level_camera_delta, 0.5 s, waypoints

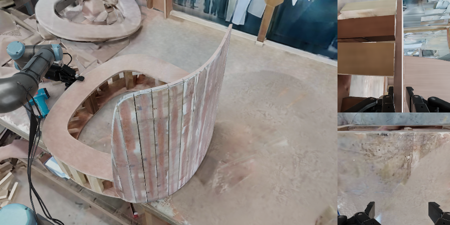R 545 684 158, 21 88 42, -86 -3 50, 87. L -410 946 990, 96 12 -27, 11 -99 -5, 24. Camera 1095, 0 77 64, 100 0 0

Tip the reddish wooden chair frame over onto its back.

R500500500500500500501 L510460495504500506499
